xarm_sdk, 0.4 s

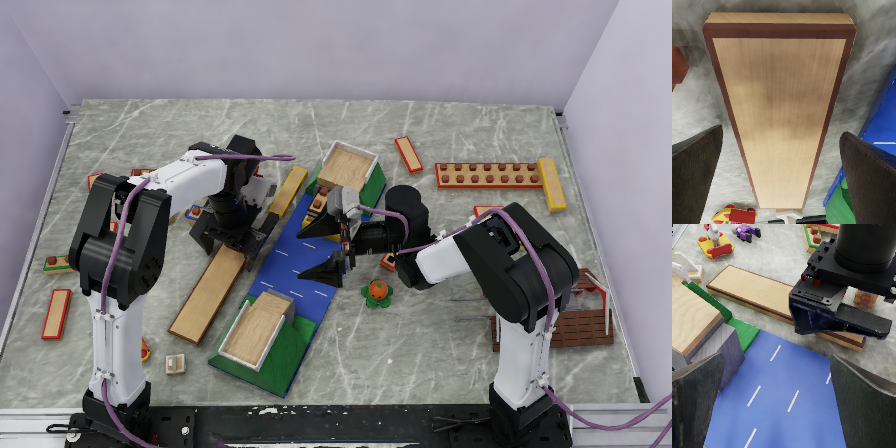R 279 32 114, -3 100 -8, 100 3 0, 78. L 328 173 19, 1 -3 -100, -41 -91 3, 86. Camera -189 9 974, 52 -4 -85, -2 -100 3
right.set_servo_cartesian([279.0, 31.5, 114.4, -177.9, -85.2, 89.8])
right.set_gripper_position(762)
left.set_servo_cartesian([328.3, 172.9, 19.0, 178.4, -1.2, -24.4])
left.set_gripper_position(841)

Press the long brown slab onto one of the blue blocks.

right.set_servo_cartesian([279.0, 31.6, 114.4, -179.1, -85.2, 91.0])
left.set_servo_cartesian([328.0, 172.8, 18.4, 178.4, -1.2, -24.4])
left.set_gripper_position(455)
